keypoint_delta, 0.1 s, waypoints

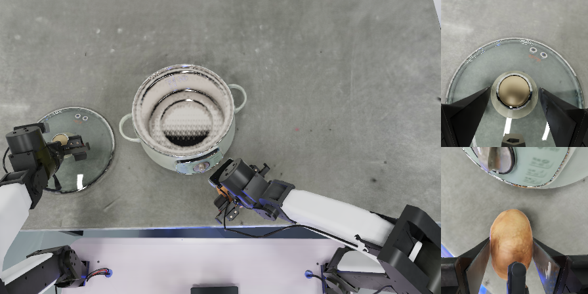R 27 882 203, -30 91 28, 69 0 72, 53. L -394 860 316, -12 78 62, 98 0 19, 66. Camera 913, 0 94 34, 100 0 0

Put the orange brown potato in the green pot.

R502489499527500529472500472 L500499501495501498504501500
